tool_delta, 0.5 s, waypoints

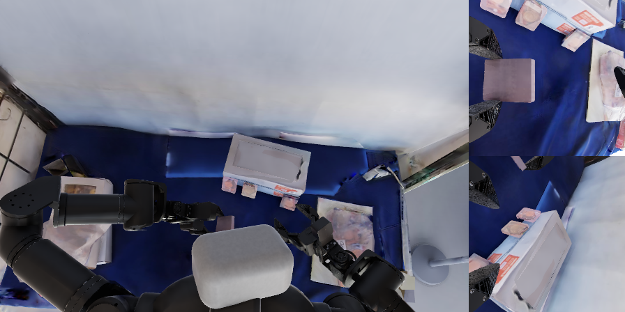R 173 1043 232, -46 54 70, 84 1 55, 78. L -35 1117 202, 62 79 -3, -6 1 -100, 55. Camera 1240, 1 93 38, 100 -1 0

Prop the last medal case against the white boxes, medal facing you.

R525455503516502489501 L521480501483532515459
